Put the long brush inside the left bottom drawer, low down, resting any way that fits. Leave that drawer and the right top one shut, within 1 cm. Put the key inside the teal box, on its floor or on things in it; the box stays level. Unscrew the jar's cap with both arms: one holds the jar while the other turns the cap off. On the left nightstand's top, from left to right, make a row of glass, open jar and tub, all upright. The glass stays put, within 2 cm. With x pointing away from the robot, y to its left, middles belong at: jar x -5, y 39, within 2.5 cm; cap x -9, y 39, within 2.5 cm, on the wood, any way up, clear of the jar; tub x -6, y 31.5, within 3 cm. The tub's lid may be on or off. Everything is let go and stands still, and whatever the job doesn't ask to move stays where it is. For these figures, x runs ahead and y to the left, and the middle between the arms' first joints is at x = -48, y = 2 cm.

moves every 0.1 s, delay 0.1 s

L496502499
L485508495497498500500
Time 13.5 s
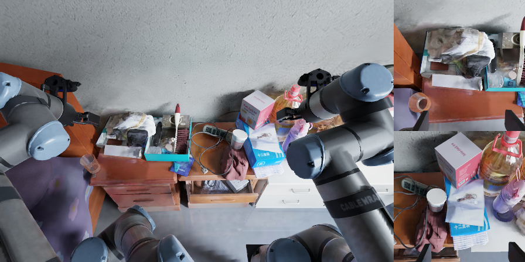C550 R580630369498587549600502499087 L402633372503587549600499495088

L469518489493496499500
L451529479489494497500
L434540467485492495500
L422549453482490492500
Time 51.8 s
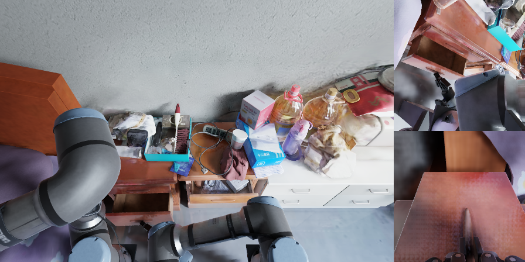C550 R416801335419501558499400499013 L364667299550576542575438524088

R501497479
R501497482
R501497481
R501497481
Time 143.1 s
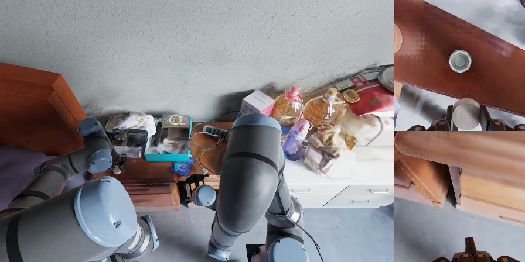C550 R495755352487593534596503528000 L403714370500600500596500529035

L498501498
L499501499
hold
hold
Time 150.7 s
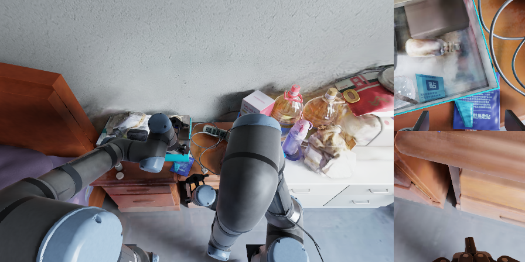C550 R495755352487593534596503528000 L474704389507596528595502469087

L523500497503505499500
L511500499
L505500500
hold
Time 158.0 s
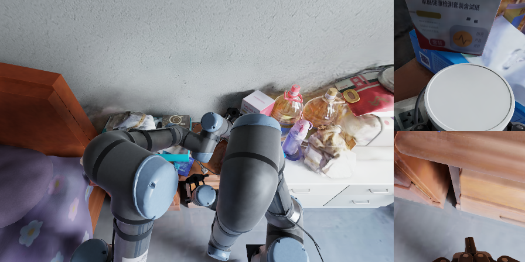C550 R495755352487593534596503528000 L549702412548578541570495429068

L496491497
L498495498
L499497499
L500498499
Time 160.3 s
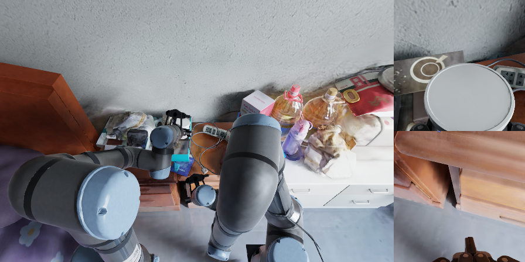C550 R495755352487593534596503528000 L476694415514570570598502479068

L383496460508469500490
L376497446509465500490
L382498436509465500490
L409499447508472500490
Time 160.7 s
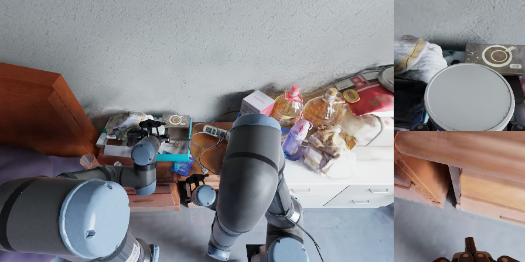C550 R495755352487593534596503528000 L447693404494565576600502506068

L414500443508473500490
L428500446507476500490
L443500454506480500490
L461500467504486500490
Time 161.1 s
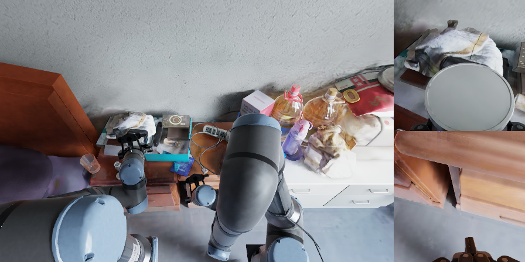C550 R495755352487593534596503528000 L426693390476560577596501529068

L476500480503491500490
L487500489501495500490
L494500495
L497500498
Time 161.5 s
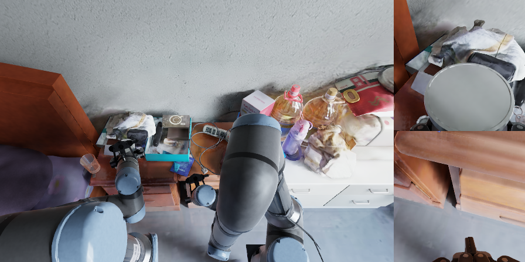C550 R495755352487593534596503528000 L419693383469557576593501538068

hold
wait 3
L500506500
L500512500
L500518500
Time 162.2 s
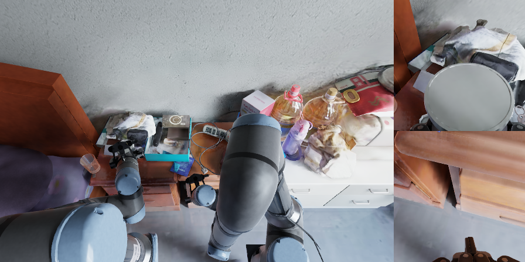C550 R495755352487593534596503528000 L418694383468558575592501539068

L500522500
L500518500
L500519500
L500519500
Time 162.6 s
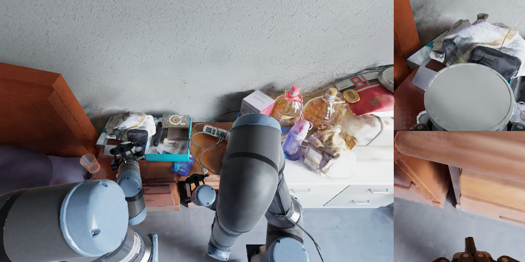C550 R495755352487593534596503528000 L418698383468558575592500539068

L500521500
L500523500
L500524500
L500525499
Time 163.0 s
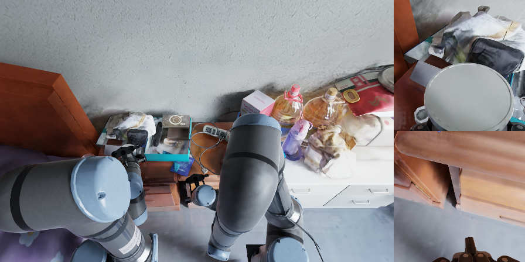C550 R495755352487593534596503528000 L418703383468558575592500539068

L500523499
L500523499
L500523500
L500524500
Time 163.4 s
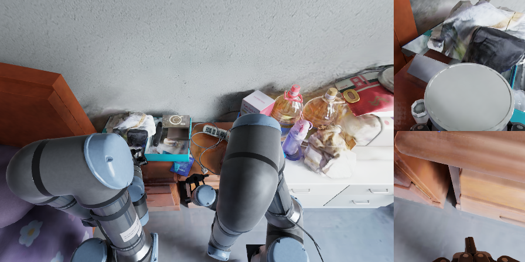C550 R495755352487593534596503528000 L418709383468558575592500539068

L500524500
L500525500
L500520499
L500520499
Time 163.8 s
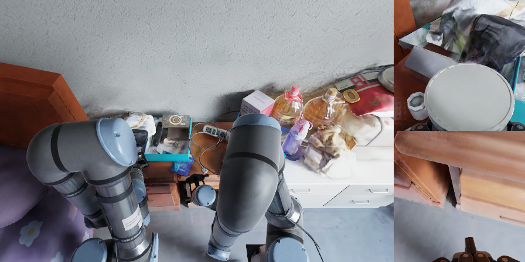C550 R495755352487593534596503528000 L418714383468558575592500539068

L500520500
L500516500
L500515500
L500514500
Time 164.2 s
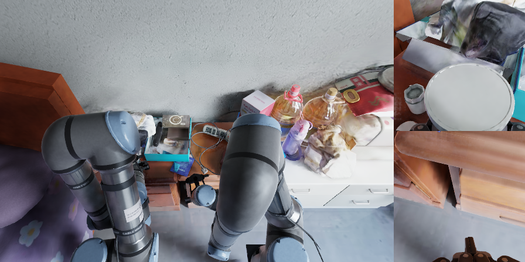C550 R495755352487593534596503528000 L418719383468558575592501539068

L500514500
L500514500
L500511501
L500507501
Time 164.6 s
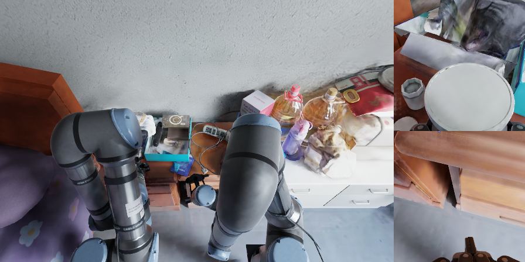C550 R495755352487593534596503528000 L418722383468558575592501539068

L500504501
hold
L500501500501500500520
L500500500501500500520
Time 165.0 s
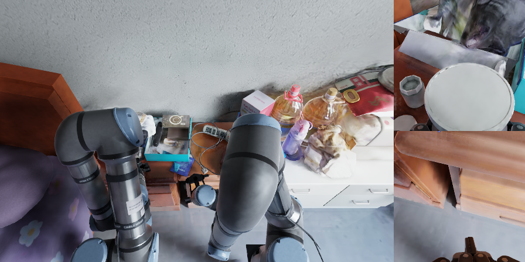C550 R495755352487593534596503528000 L418724383468558575592500539068

L500500500500500500520
L500500500500500500520
L500500500500501500520
L500500500500501500507
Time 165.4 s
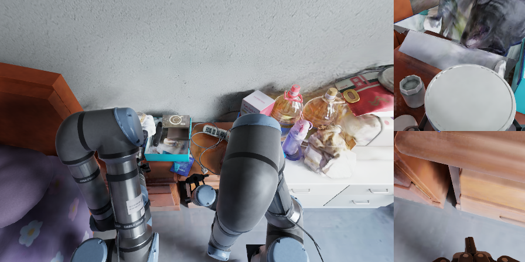C550 R495755352487593534596503528000 L418724383468557575592500539084

hold
hold
hold
hold
